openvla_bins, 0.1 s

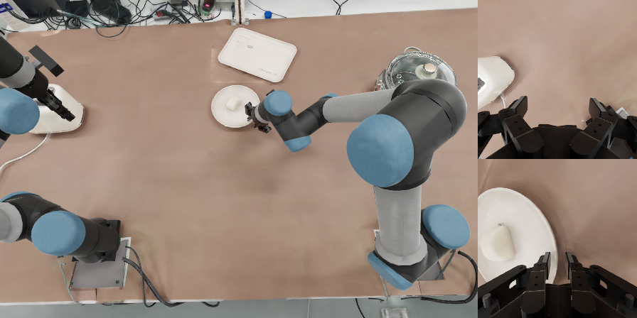R 55 -147 1119, -23 7 97, 63 77 9, 22. L -507 -144 815, 4 35 94, 75 61 -26, 85. Camera 1022, -4 -37 -93

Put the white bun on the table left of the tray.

128 128 127 128 128 128 65 128 128 128 128 128 128 255
